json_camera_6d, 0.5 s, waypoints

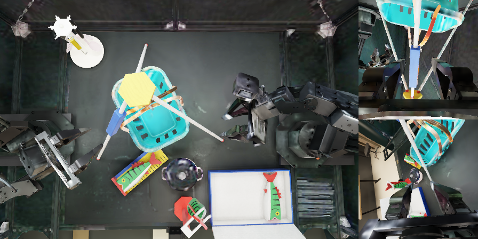R 127 16 615, -68 31 67, 19 -80 57, 49. L -219 49 598, 76 -52 38, -61 -78 15, 44. Camera 888, 1 -9 -100
{"right": {"position": [0.127, 0.016, 0.615], "rotation": [-0.708, -0.513, -0.486, 0.192, -0.801, 0.567], "gripper": 0.049}, "left": {"position": [-0.219, 0.049, 0.598], "rotation": [-0.213, 0.349, 0.913, -0.611, -0.777, 0.154], "gripper": 0.044}}

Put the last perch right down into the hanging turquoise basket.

{"right": {"position": [0.200, 0.100, 0.668], "rotation": [-0.567, -0.821, -0.070, 0.707, -0.528, 0.469], "gripper": 0.050}, "left": {"position": [-0.219, 0.049, 0.598], "rotation": [-0.214, 0.349, 0.912, -0.611, -0.776, 0.154], "gripper": 0.044}}
